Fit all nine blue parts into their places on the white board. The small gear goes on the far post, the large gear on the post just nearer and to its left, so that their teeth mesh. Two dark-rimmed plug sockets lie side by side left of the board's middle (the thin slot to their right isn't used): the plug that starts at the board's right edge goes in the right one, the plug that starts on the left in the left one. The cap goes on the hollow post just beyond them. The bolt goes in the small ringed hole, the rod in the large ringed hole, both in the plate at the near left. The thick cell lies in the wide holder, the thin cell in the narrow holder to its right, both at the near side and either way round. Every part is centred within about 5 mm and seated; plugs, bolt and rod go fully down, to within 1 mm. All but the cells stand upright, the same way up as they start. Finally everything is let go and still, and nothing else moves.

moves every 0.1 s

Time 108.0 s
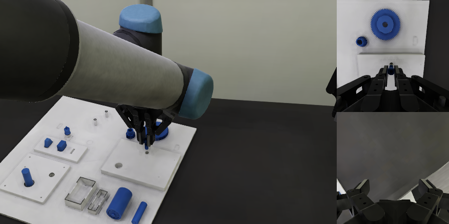C540 R573606362499600499572500431085 L487663419500600499594500465011

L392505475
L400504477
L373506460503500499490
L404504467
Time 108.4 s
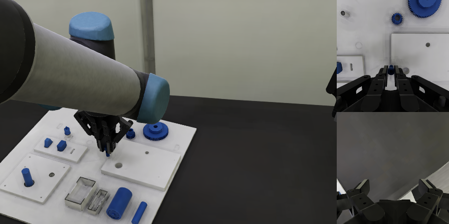C540 R573606362499600499572500431085 L463665414500600500594500465011

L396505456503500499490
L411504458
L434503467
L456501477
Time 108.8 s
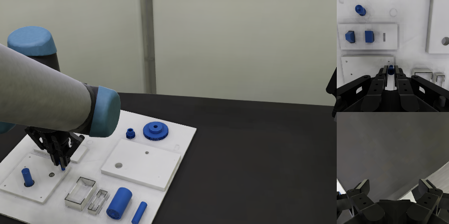C540 R573606362499600499572500431085 L441667405501600501594500465011

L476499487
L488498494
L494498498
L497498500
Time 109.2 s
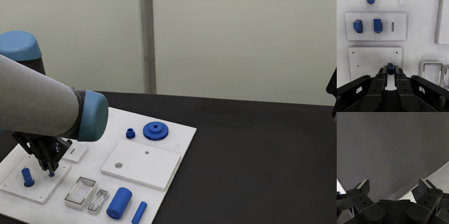C540 R573606362499600499572500431085 L437667403501600502594500465011

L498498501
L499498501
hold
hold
